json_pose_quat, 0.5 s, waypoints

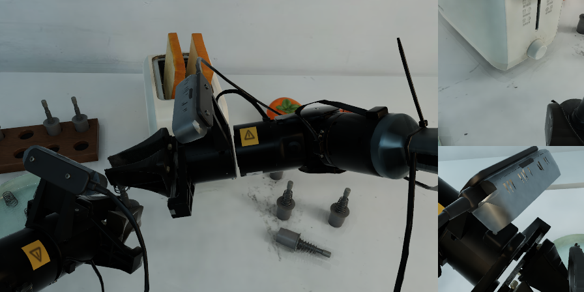R 302 130 210, -3 98 -19, 100 3 -5, 14. L 297 135 140, 77 -42 -49, -48 -88 0, 25. Camera 19 29 507, 73 -2 -68, -1 -100 2
{"right": {"position": [0.302, 0.130, 0.210], "rotation": [0.468, -0.549, -0.542, -0.431], "gripper": 0.014}, "left": {"position": [0.297, 0.135, 0.140], "rotation": [0.125, 0.836, -0.212, 0.491], "gripper": 0.025}}

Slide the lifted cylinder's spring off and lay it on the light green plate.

{"right": {"position": [0.304, 0.132, 0.237], "rotation": [0.476, -0.560, -0.526, -0.427], "gripper": 0.009}, "left": {"position": [0.313, 0.173, 0.134], "rotation": [0.091, 0.854, -0.163, 0.485], "gripper": 0.000}}
